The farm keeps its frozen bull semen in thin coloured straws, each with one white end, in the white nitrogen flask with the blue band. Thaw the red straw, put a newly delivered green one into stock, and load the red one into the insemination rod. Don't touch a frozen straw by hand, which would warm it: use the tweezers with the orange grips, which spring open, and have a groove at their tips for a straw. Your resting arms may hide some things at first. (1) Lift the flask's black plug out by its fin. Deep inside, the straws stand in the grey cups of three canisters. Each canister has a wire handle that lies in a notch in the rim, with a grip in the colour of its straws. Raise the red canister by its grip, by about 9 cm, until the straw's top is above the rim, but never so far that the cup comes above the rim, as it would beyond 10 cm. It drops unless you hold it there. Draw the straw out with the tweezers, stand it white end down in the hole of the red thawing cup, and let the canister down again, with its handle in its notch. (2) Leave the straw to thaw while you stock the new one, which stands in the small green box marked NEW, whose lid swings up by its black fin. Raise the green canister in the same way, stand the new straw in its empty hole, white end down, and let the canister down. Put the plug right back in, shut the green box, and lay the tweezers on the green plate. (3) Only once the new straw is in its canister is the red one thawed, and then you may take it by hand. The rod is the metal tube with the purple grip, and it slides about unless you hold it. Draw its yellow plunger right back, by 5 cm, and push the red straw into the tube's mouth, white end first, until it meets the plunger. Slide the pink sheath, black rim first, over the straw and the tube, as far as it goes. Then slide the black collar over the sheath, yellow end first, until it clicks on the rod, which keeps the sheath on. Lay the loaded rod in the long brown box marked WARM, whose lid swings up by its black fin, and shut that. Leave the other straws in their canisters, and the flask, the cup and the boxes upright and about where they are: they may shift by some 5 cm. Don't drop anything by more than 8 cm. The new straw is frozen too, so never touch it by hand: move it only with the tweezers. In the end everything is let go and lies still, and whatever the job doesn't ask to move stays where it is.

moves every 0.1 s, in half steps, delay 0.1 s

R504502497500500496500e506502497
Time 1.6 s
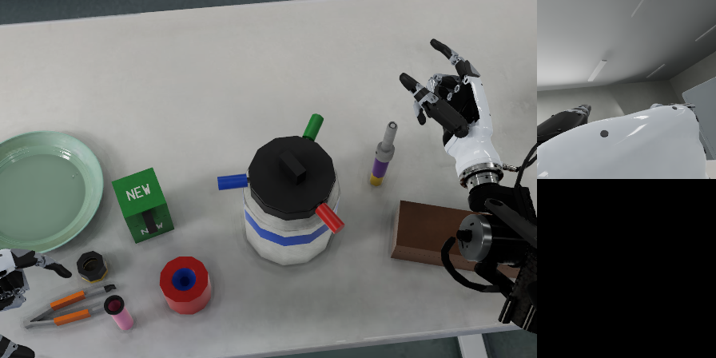C563 R547679383441443557546535582095e585659279 L437687299583546468518532593093e400606243

R515506490503498488500e521504491
R534512482505496478500e540508483
R552516474508496471500e558510473
R561516467510496465500e567508466
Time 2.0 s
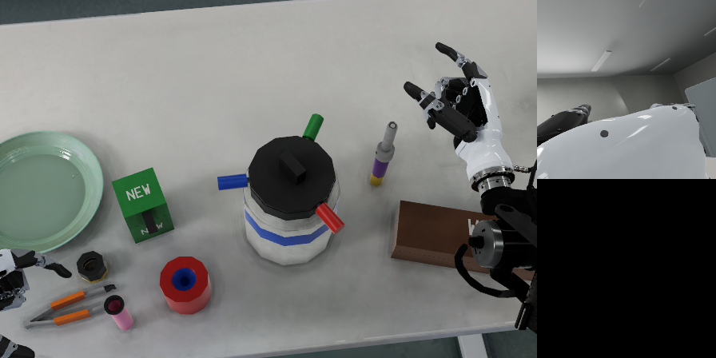C563 R550680380434448554547527584095e590659277 L437687299583546468518532593093e400606243

R561512463511496461500e567506462
R559506463511496461500e565502462
R548506470510498469500e552498468
R533504480506500481500e531498480
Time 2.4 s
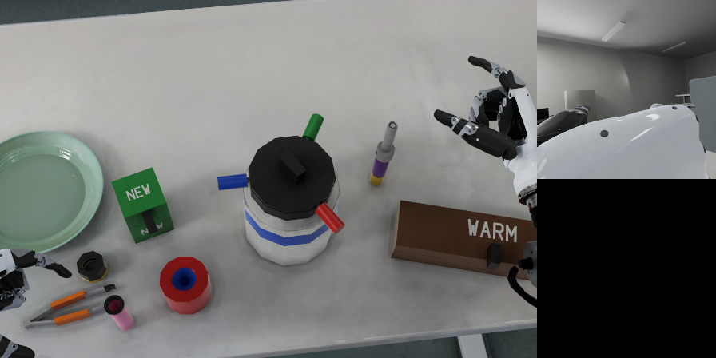C563 R560681373420463547548507587095e601660270 L437687299583546468518532593093e400606243

R515500492503500492500e513500490
R506500497
hold
hold
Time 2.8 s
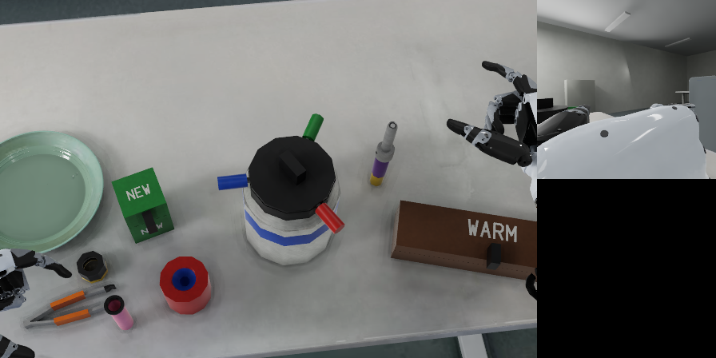C563 R562681371418466546548502587095e605660268 L437687299583546468518532593093e400606243

hold
R502504498498500498500e504500499
R503510490499498492500e509502491
R507520477500498486500e514504482
R510530465500498480500e522506470
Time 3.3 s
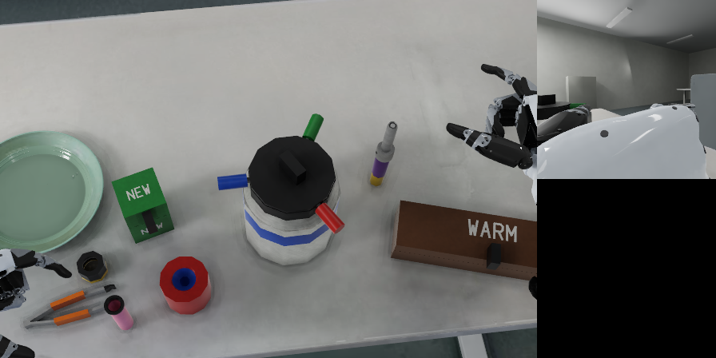C563 R562682370416470545548501588095e606661267 L437687299583546468518532593093e400606243

R514536455501496472500e527508461
R519538448504496468500e532506454
R524540438504496464500e535502448
R526538435505494460500e537500442
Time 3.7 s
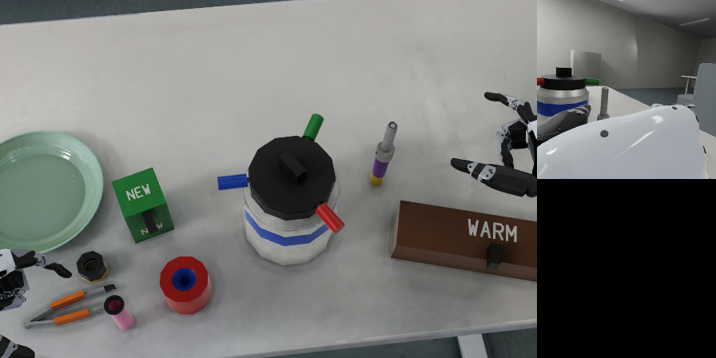C563 R565689361410487542544488589095e611662259 L437687299583546468518532593093e400606243

R529530433507494457500e538496440
R529526431512494455500e538492440
R527520431513492457500e535488442
R524514435513492459500e531484443
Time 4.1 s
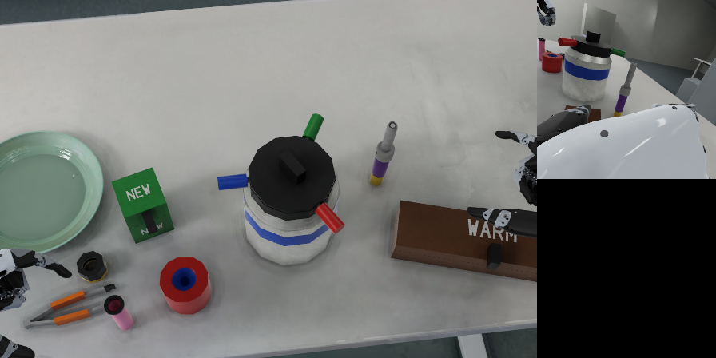C563 R569694348408512538532469589095e618661248 L437687299583546468518532593093e400606243

R522506438513492461500e529482447
R517502444515492464500e526480453
R514500451514492468500e521480460
R509498459511494475500e518482468
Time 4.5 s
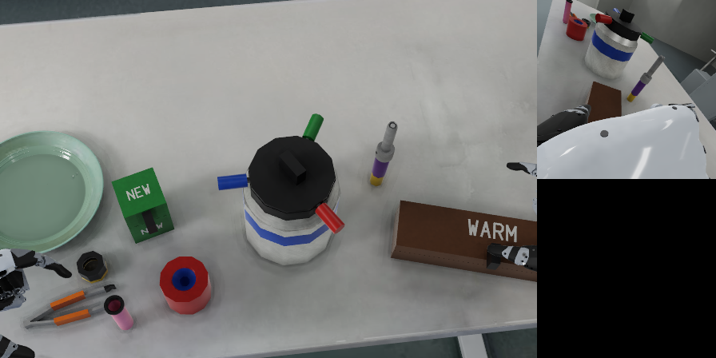C563 R573694336412533535516452586095e624657238 L437687299583546468518532593093e400606243

R506496470508496483500e513486475
R504498482503496488500e508492485
R503500492e503496494
hold
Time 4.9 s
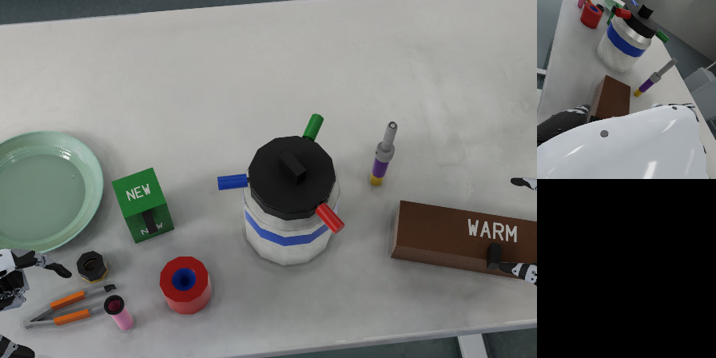C563 R574693332415541534508446584095e626655234 L437687299583546468518532593093e400606243

hold
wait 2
L505504509504498500500e500504500
L516516530514492504500e497518496
L530524554524482505500e495532491
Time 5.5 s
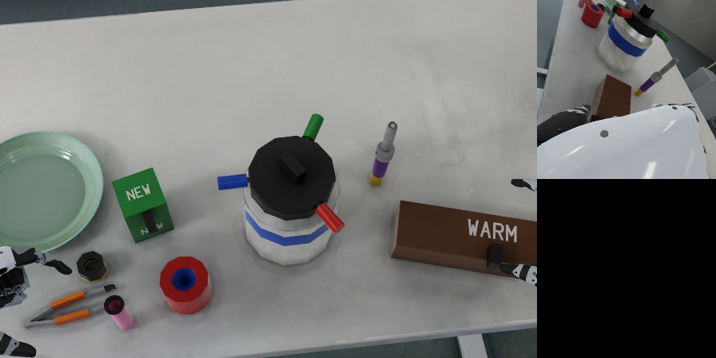C563 R574693331416542534507446584095e626655234 L437688301583548471517529594093e399607243

L532526564528472503500e494542487
L524518565526466501500e494544483
L511510554518466500500e496540483
L502510529510476499500e498526486
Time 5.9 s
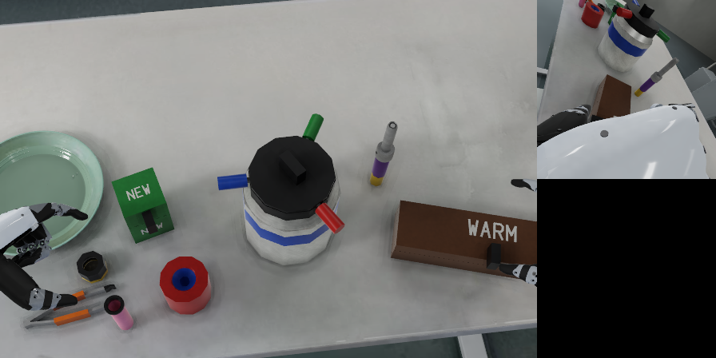C563 R574693331416542534507446584095e626655234 L442689317584554499496508600093e398613241

L500510504502490498500e499512494
L500508496
hold
hold
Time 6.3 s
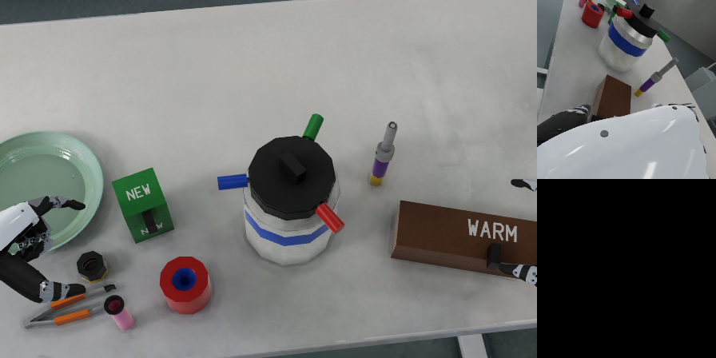C563 R574693331416542534507446584095e626655234 L442690319584554507489505599093e398617239

hold
L505506509502500500500e501508504
L515518528511498505500e508532513
L528534554521496509500e517564522
L540550565528490505500e529596524
L544560566530480502500e544618516
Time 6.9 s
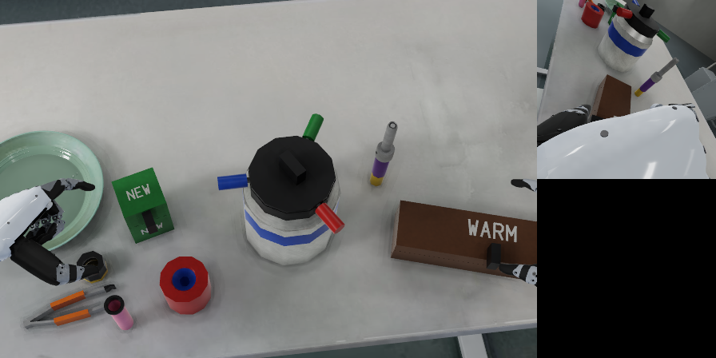C563 R574693331416542534507446584095e626655234 L445692329581556516486492599093e401625242

L538568553527472497500e556626501
L524570535523464495500e564622488
L508570515517460492500e565606476
L500562498509466491500e558582473
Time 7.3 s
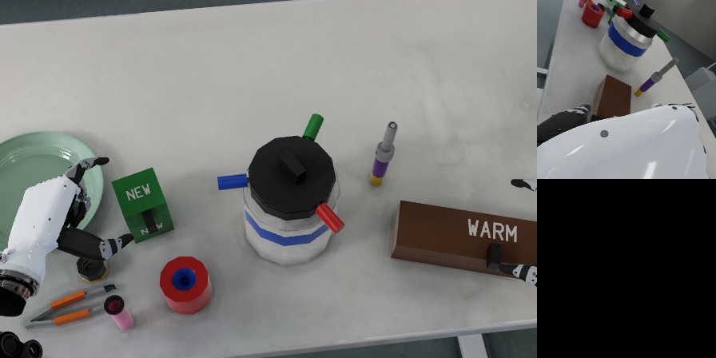C563 R574693331416542534507446584095e626655234 L448702341574550545465471589093e410647242

L499548490503478494500e539550479
L501524490498490498500e517522490
L502508496
hold
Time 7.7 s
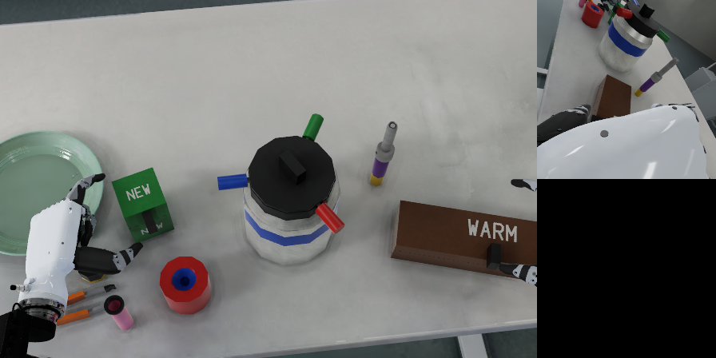C563 R574693331416542534507446584095e626655234 L448709340568546556452470583093e418657239

hold
hold
R500512500 L507498509
R498524500 L516498516
R496528500 L522496521
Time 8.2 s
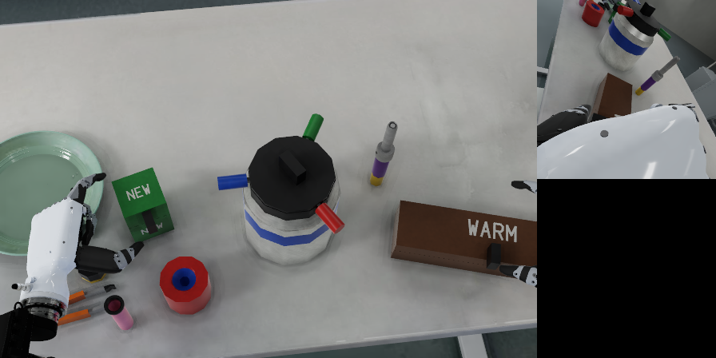C563 R574695331416542534507446584095e625656234 L449709341568547557452470582093e418657239

R496526501e471532492 L522496521e524518505
R498528502e469534492 L516490518e519516496
R496532498 L513492506
R496532498 L508482503
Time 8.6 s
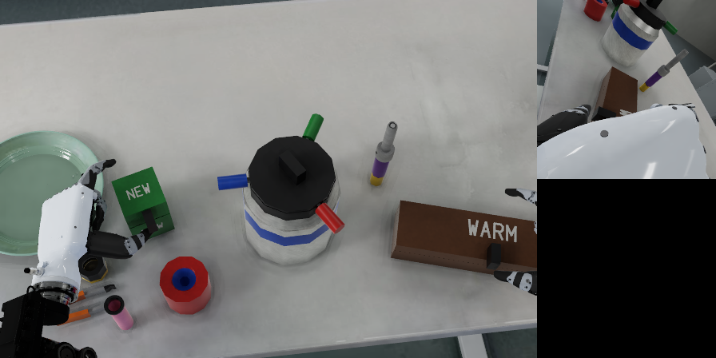C563 R574701331416542534507446584095e621660233 L452708345568547557452470582093e421659240

R496526501 L503472506
R496526503 L497468508e495500489
R496526503e471524502 L497468510e498504488
R497520510e471524506 L497478506
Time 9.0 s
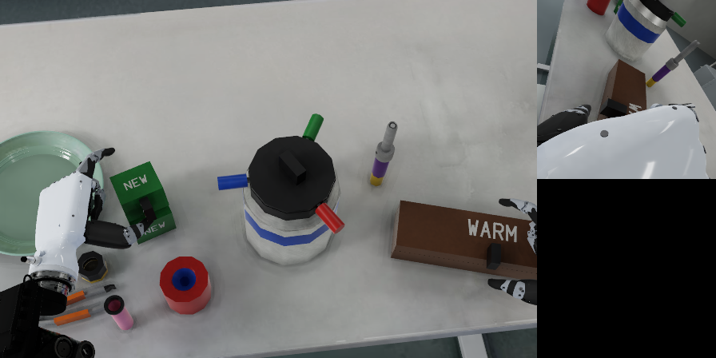C563 R574707331416542534507446584095e618663235 L452702347568546557452469582093e420658239

R496514516 L499478508
R499504522 L494474513
R501496526 L494472517
R501486520 L492472519
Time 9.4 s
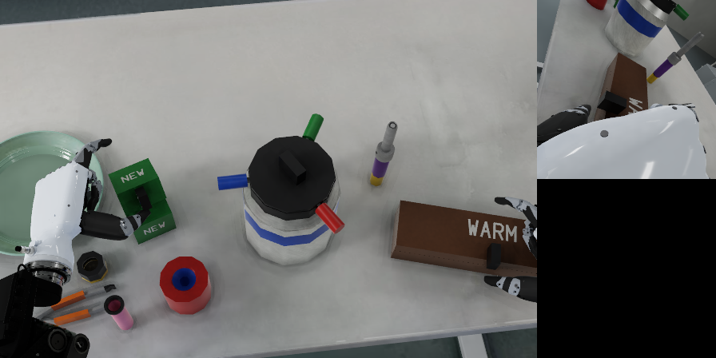C563 R574709334416542534507447584095e614666236 L451698348568547556452470583093e419657239

R500478514 L491472521e503500504
R501472510 L491476521e505502507
R503468510 L496486518
R503470510 L491486521
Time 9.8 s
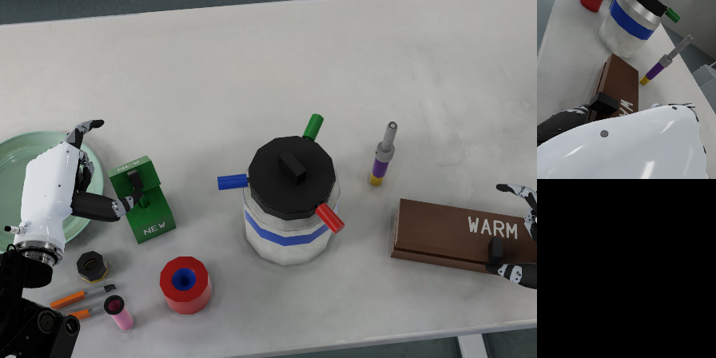C563 R574705336416542534507447584095e615665238 L449694352568547556452470583093e419657241

R503472510 L489482527
R502472512 L489484527
R504472515 L491486527
R504474519 L490488529
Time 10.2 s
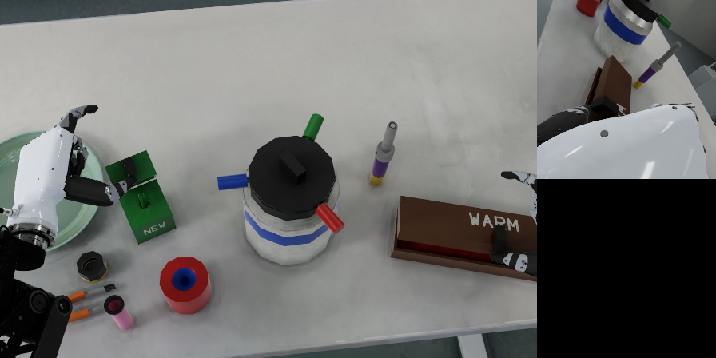C563 R574700338416542533507447584095e618663238 L447691356568547556452470583093e419655244

R503472521 L490490529
R503474523 L490492529
R505476525 L490494529
R505478527 L490496529
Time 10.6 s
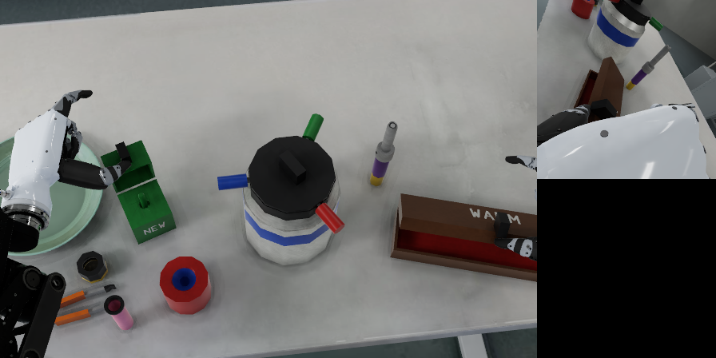C563 R574696342416542533507447584095e619662240 L445690362568547556452470583093e421654248

R507478527 L490498529
R506480529 L493500523
R506484529 L496500520
R506486531 L501488508
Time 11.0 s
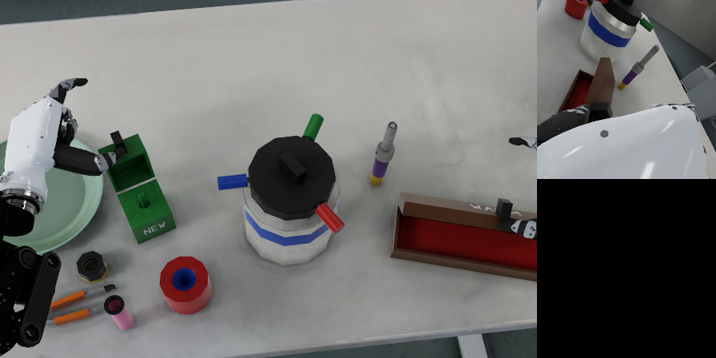C563 R575693347416542533507447584095e619661244 L443691366568547556452470583093e423654253

R506488531 L504474500
R504492531 L502468496502502500492
R504494531 L499472494502500500492
R502498529 L499474496500500500477
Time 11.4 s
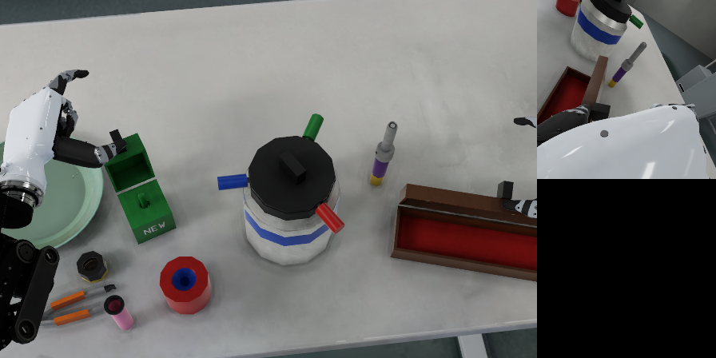C563 R577690353416542534507446584095e618661248 L444686367569546556453470583089e422653253

R502500529 L498476498500500500481
R500504528 L496474500500500500476
R500504530 L498472500500500500485
R499504524 L498472500500500500490
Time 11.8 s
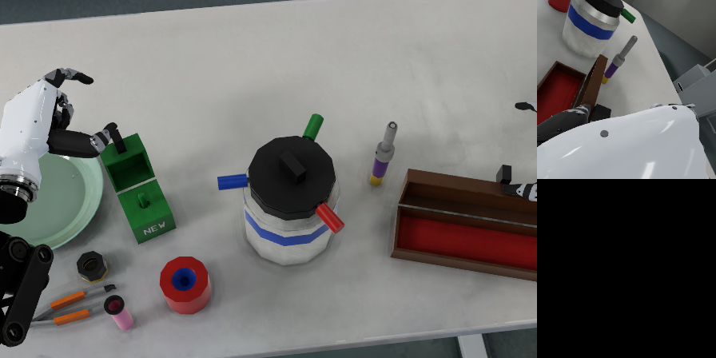C563 R578691358416542534507446584095e616661254 L443682366569546556453470583054e419651251

R498504518 L498472502
R497502510 L498480502
R496492501 L500488502
R496484498 L500496500
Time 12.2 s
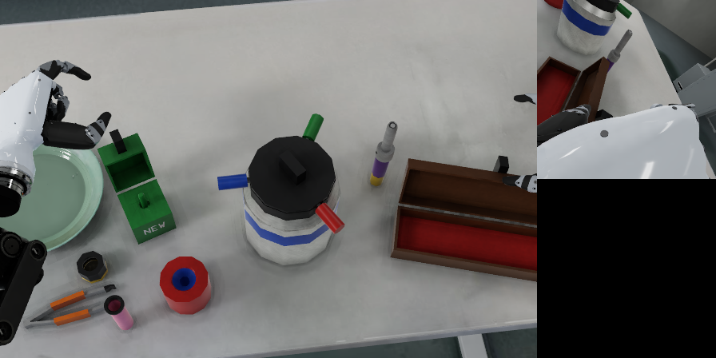C563 R578691361416542534507446584095e614661257 L443678366569546556453470583048e418650251

R499482496
R502488498
R502490498500500500490
R502488498500500502490
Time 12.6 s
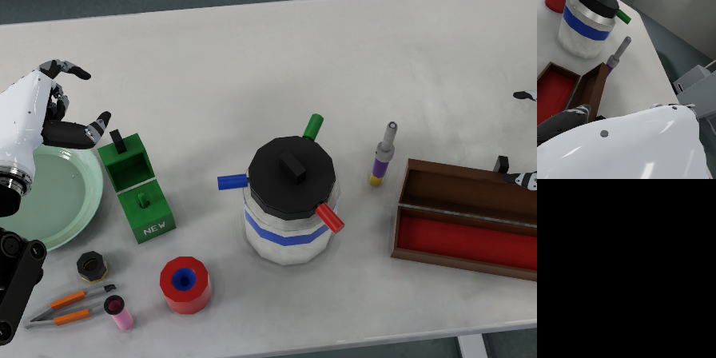C563 R577689360416542534507446584094e615660256 L443678366569546556453470583048e417650251

R500486498
R500488498e514488498
R502490498e514488498
R504490500500500498480
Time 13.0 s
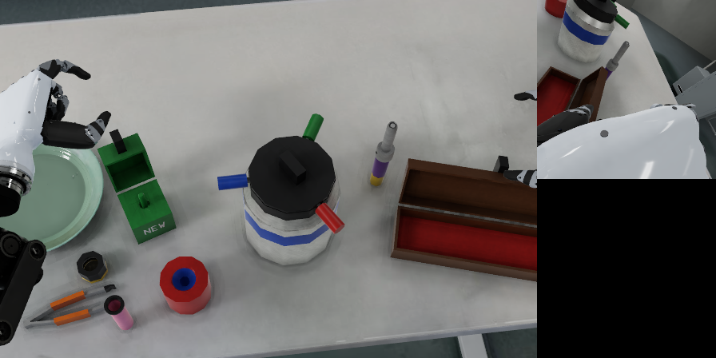C563 R577687360415541533507447584087e617659255 L443678366569546556453470583047e417650251

R502488502502502500480
R500490500500500500492
R500492500
R502490500
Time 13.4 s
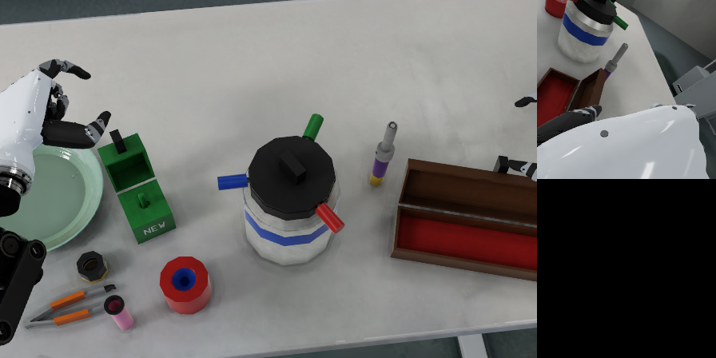C563 R577685360415541534507447584066e618658255 L443677366569546556453470583047e417650251

R502490502
R502490502502502500479
R500490500502502500479
R500490500500500500492
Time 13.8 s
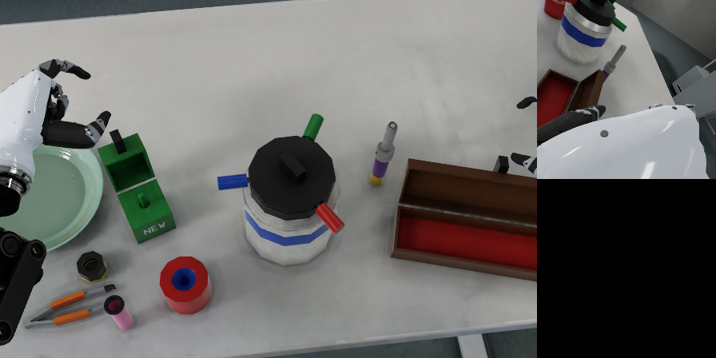C563 R577683360416541534508446584050e619658255 L443677366569546556453470583047e417650251

R502492500
R502490502
R502490502
R502492502
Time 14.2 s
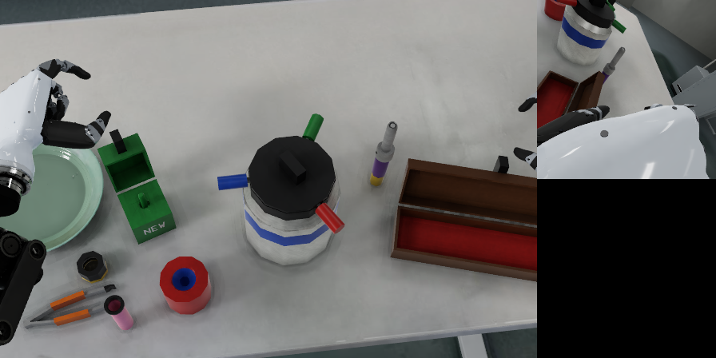C563 R577682360416542534507446584044e619657254 L443677366569546556453470583047e417650251

R502496500
hold
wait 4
L520496502500506504500e503498506
L576488503499524512500e507490521
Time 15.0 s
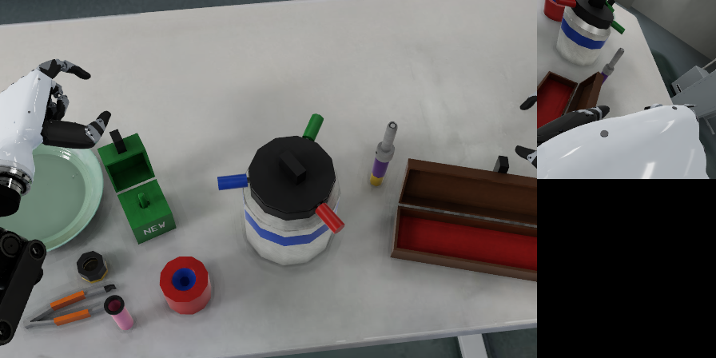C563 R578681360416541534507446584044e620657254 L444677366569547556453470583047e418649252

L649476499499546526500e515478542
L703466485501564540500e523464561
L722462465503574555500e531450574
L710470446506578567500e536436579
